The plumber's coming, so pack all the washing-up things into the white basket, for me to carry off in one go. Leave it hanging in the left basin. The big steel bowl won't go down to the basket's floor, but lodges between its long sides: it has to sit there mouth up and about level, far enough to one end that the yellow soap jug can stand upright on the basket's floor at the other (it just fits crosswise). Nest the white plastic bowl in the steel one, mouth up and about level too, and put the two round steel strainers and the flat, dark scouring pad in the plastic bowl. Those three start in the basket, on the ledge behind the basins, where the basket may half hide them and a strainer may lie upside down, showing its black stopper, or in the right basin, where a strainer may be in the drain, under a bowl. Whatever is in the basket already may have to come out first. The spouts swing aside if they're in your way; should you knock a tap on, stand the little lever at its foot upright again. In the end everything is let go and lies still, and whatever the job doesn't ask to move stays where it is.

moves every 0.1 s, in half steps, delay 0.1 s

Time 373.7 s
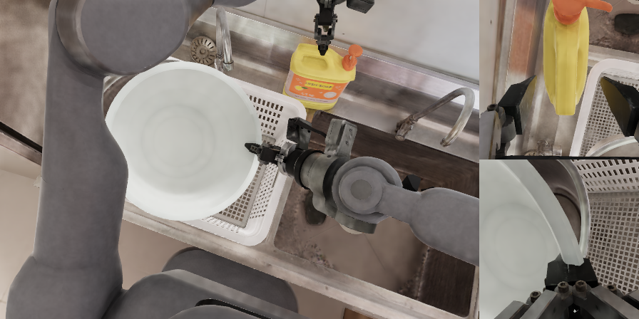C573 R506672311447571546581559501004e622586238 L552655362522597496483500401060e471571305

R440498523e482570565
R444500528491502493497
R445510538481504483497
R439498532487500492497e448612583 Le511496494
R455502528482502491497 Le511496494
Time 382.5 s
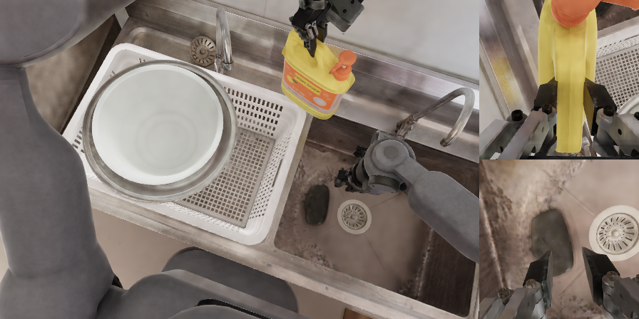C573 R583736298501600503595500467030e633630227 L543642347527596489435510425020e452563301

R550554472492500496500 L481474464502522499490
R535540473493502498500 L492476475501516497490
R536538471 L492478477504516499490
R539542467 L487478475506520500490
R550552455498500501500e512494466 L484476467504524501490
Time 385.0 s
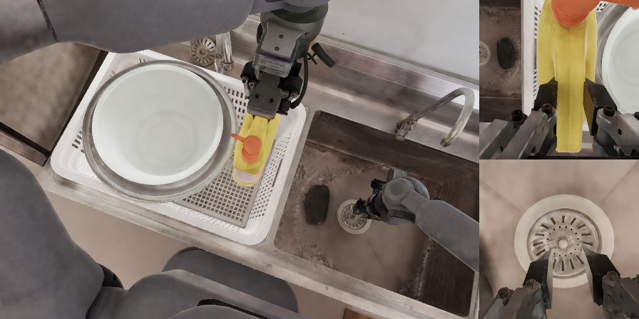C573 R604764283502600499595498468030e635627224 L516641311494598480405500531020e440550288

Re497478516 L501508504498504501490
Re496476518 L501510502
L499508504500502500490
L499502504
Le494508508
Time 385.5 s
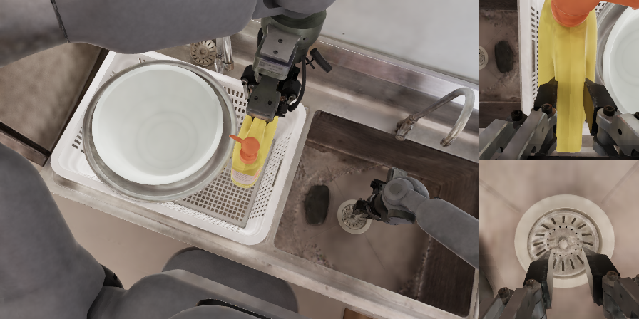C573 R604764283502600500595498468030e634625226 L516645311492597479406499533021e441552290

Re499488509 L503494503e494506506
Re499488509 L504492501
L505492502
L503492503
L503492503
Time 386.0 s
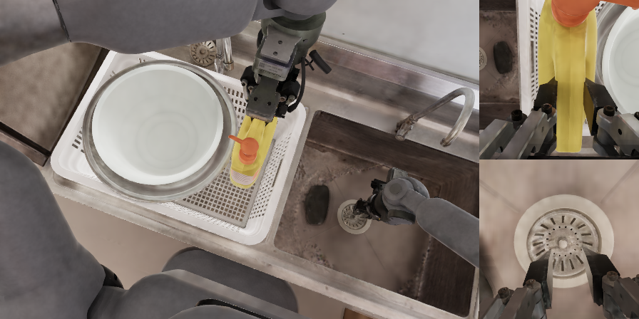C573 R604764283502600499595498468030e634624227 L516645311492597479406499533021e440553291

L503494503
L503496501
hold
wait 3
R497510499 L500512500
R495520498 L498526501
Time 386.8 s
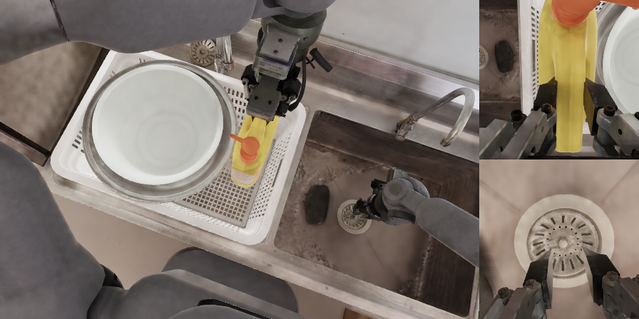C573 R604765283501600500595499468030e634624228 L517645311493598480406500533021e440553292

R495534493 L496552499
R499540492 L492572496
R502536493 L492580494
R502528495 L493580492e499542539
R503518497e494498515 L495558491e496534531
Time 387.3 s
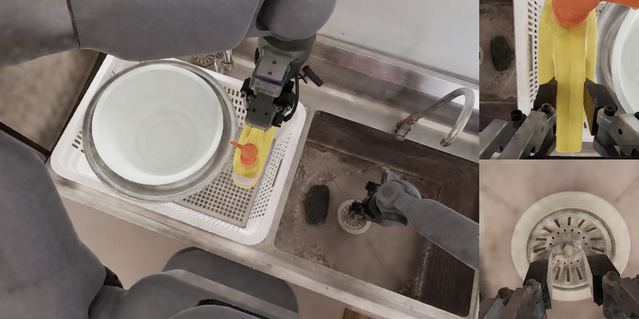C573 R603772283501600500595499468030e632627230 L516660313493598481405500532021e440558296

R502514495500500500470e494494515 L497558491
R505510496502500499470 L501566491
R506508500502500499480 L495556493
R504506499500500500489 L492558490
R504504499500500500489 L498568494
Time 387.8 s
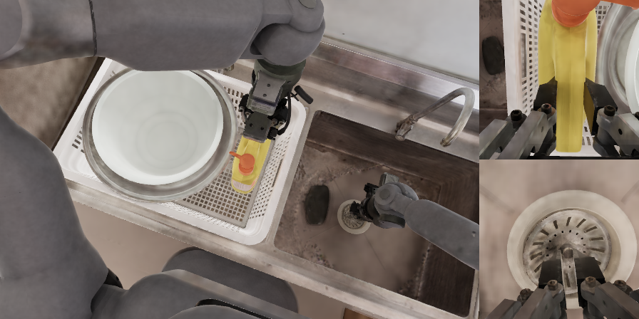C573 R603774283501600500595500468013e631627232 L517673312494598480405500533021e441565302

R504504499499500498489e496492512 L493558492e499542528
R503504497e494492515 L492554488e497544528
R504504499 L499556490
R502488499 L501554489
R498472501 L496546489
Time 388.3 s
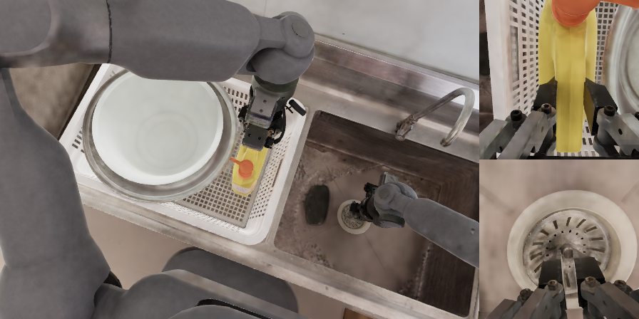C573 R603774283501600500595499468013e631625234 L516685312493598480405500532021e441572307

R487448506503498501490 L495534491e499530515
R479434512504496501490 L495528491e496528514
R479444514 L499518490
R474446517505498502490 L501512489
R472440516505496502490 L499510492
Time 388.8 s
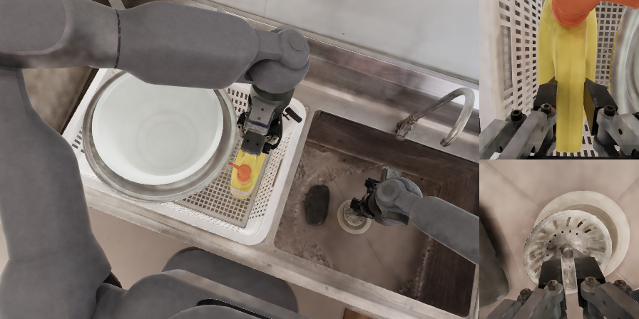C573 R599761285501600502595500470013e633619231 L516691312493598480405500532021e441578310

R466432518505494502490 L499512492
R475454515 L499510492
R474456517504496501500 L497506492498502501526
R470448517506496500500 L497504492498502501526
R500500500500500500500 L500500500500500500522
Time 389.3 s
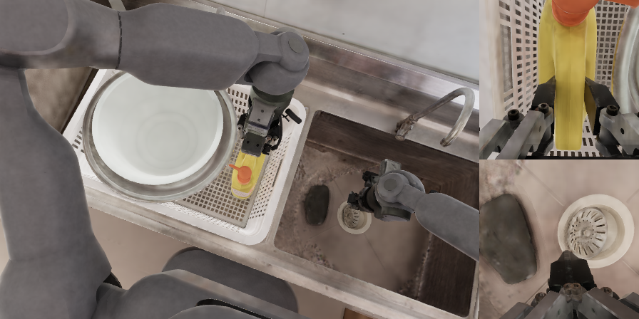C573 R591748288500600506596501473000e634614229 L517692312493598480405500533039e441578310

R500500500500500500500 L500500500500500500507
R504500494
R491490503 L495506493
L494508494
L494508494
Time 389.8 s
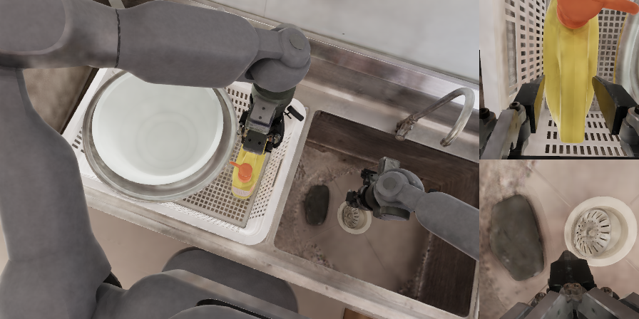C573 R591748288500600506596501473000e634613229 L517691313494598480405501532045e441578310

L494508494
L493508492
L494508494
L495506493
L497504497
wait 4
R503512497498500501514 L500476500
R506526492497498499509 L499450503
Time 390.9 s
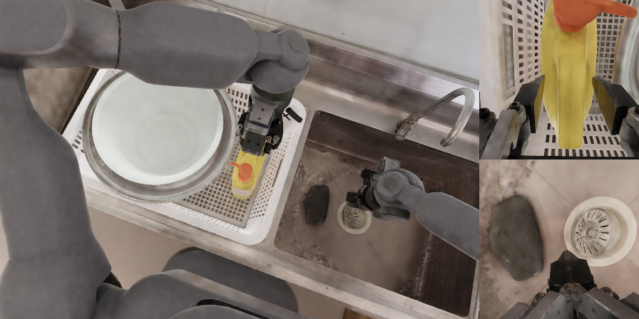C573 R591748288500600506596502473001e634613229 L516691312493598479405500532045e441577310

R509534489496498499518 L494430515504498499500
R506534487496498499511 L490426525505496496500
R509534490496498499508 L486426528505494496500
R504522492 L494452519505496496500
R506522492496498499511e490498520 L485460529507494495495
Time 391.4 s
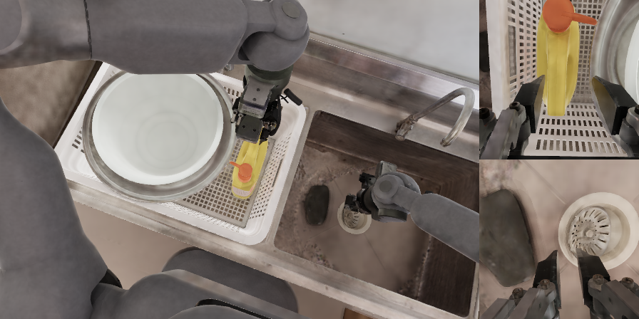C573 R593755286500600504597501475019e633616231 L514676315495598481405501530045e435571305

R506528492496496499511e490500525 L469460538507492495495
R510532492496496499508 L461452547509490495500
R507520495 L479468531505494496500
R502522495 L474480534507492495495
R499528498 L461484547509488495495
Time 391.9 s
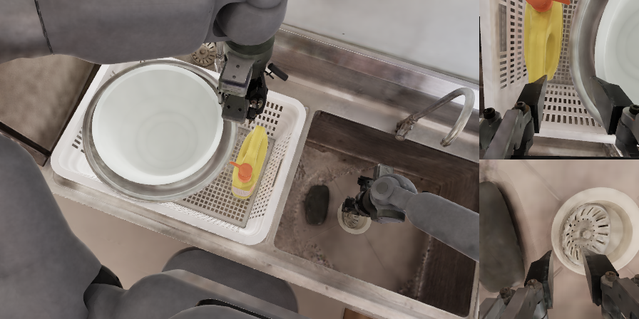C573 R594761285500600501597500476029e631618234 L507668323499599486403502525040e426569301

R501534497 L452482557511486494500e449498475
R501524497e490504520 L470488536507492495500e472492480
R501518497e490500520 L468488536507492495495
R502516499 L459486548509488495495
R503518501 L452486557510486492500
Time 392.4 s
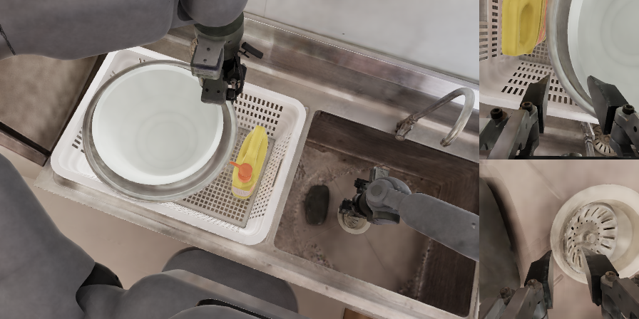C573 R594766285500600501597500477029e630620238 L498665334504600493402505517034e417569297

R499516498 L471488538507490495500
R499512498500500500471 L471490538509490495500
R500512500500500500471 L463488551511486494500
R500514500499500498481 L453488559510484492500
R501510497499500498494e491498516 L471490540507490495500
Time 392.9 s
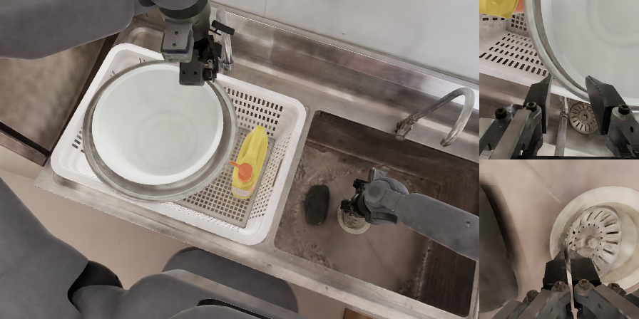C573 R594769285500600501597500476007e629621239 L488663345509600502401509508032e407573293

R501508496500500500494 L480508539505492496500
R502508493498500501494 L480524551505492496500
R500508494 L473536562504490494500
R500508494 L482524540503494497500
R500506494 L483526538501496497500
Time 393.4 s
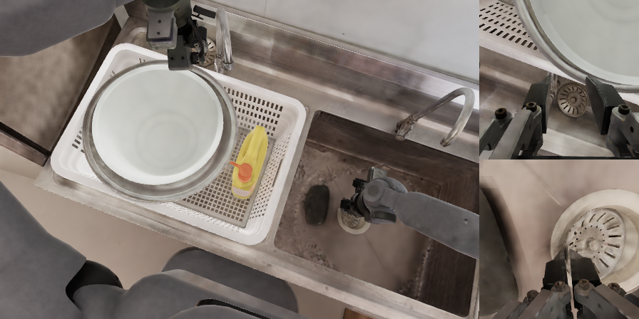C573 R594769286500600502597500476007e628621240 L482668357512599508401512501032e404578294

R500506494 L485534549501496497500
R500506494 L478544558501492497500
R500506494 L484528539e496530514
R500496494e496486508 L488528538501496497500e497534516
R500484494e499480504 L490534550
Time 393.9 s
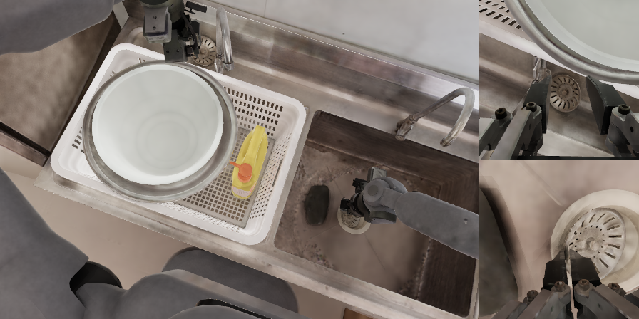C573 R594769285500600502597500476007e628620240 L478676367513599509401514499032e404583298

R500476494 L482546557501494497500
R499482496 L486528539
R497468497 L489528536501496497500
R497450497 L489538548
R496438499 L481552555501496497500
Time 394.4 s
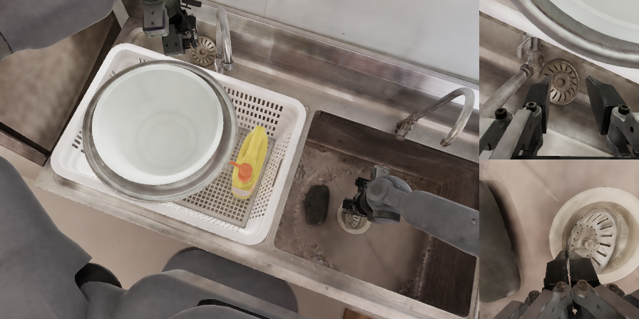C573 R594763285501600501597500476006e629616239 L476685378515598511401516497032e406589302

R499458503 L488532538e507530514
R488456508503498501496 L490528533e506528513
R476444510503496501496 L494532538501498497500
R470430519504496501496 L489544542501496497500
R478448516 L491530530
